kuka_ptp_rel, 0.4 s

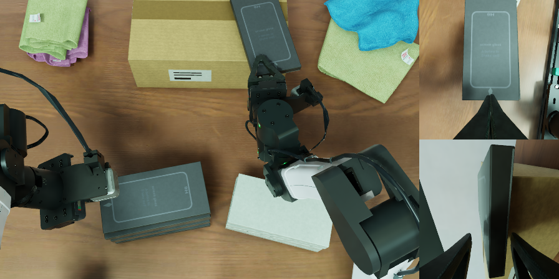R joints 27 113 42 60 22 92, 464 -88 135, 98 7 -17, -16 -5 -99, 42. L joints 9 70 59 -79 31 89, 194 199 189, 9 -50 -86, -98 -19 1, 0. Camera 32 11 904, 35 0 -94, 0 -100 0

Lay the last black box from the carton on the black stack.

R: PTP_REL {A1 0.48, A2 -2.79, A3 -0.59, A4 -1.29, A5 0.36, A6 -0.06}
R: GRIP(16.1)
